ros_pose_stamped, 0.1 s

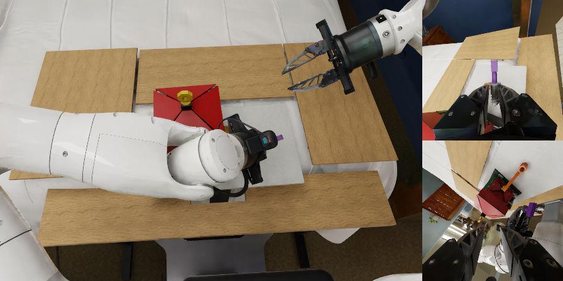R 437 -145 305, -8 85 -53, -78 -38 -50, 29. L 349 -90 177, 45 -54 -71, -89 -30 -33, 15. Camera 89 34 735, 44 -2 -90, -4 -100 0
right_pose: {position: {x: 0.4367, y: -0.1449, z: 0.3045}, orientation: {x: -0.796, y: 0.360, z: 0.240, w: 0.424}}
right_gripper: {position: 0.0290}
left_pose: {position: {x: 0.3491, y: -0.0901, z: 0.1765}, orientation: {x: 0.715, y: -0.587, z: 0.373, w: 0.074}}
left_gripper: {position: 0.0152}

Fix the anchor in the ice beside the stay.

right_pose: {position: {x: 0.4367, y: -0.1450, z: 0.3043}, orientation: {x: -0.796, y: 0.360, z: 0.240, w: 0.424}}
right_gripper: {position: 0.0282}
left_pose: {position: {x: 0.3658, y: -0.0843, z: 0.1960}, orientation: {x: 0.706, y: -0.581, z: 0.400, w: 0.063}}
left_gripper: {position: 0.0000}
